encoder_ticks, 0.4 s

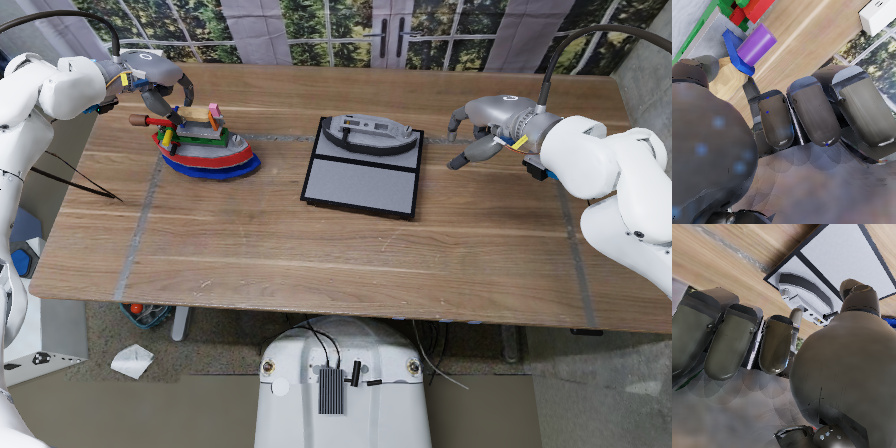R joints -41 -71 -12 -133 -12 -28 44, 535 -216 271, 1 15 -99, -98 19 2, 48, tips -72 -135 228, -71 -195 229, -31 -144 132, -12 -150 119, 3 -158 114. L joints 4 51 40 -65 34 -30 -34, 691 325 206, 1 6 -100, 100 -8 1, 26, tips -66 147 221, -66 183 222, -29 146 128, -12 151 120, 5 160 111. Camera 121 -9 855, 42 1 -91, 0 -100 -2
1582,1242,1909,535,1906,1729,2552,48,-72,-135,228,-71,-195,229,-31,-144,132,-12,-150,119,3,-158,114,2088,2627,2506,1307,2440,1712,1660,26,-66,147,221,-66,183,222,-29,146,128,-12,151,120,5,160,111

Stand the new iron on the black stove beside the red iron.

1582,1242,1909,535,1906,1729,2552,50,-72,-136,228,-71,-195,229,-31,-144,132,-12,-150,120,3,-158,114,2087,2610,2523,1359,2459,1690,1702,0,-66,147,221,-66,183,222,-29,146,128,-12,151,121,5,160,111
